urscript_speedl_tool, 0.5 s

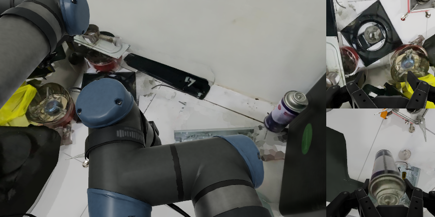R -22 578 167, 21 98 0, -1 0 100, 70. L -309 545 473, 0 100 0, -50 0 -87, 87. Camera 766, -1 87 49, 100 1 0

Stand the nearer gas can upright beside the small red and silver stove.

speedl(in_tool([0.023, -0.003, 0.021, 0.00, 0.00, 0.00]), a=5) # right
rq_move(168) # right
speedl(in_tool([0.000, 0.000, 0.000, 0.00, 0.00, 0.00]), a=5) # left
rq_move(0) # left
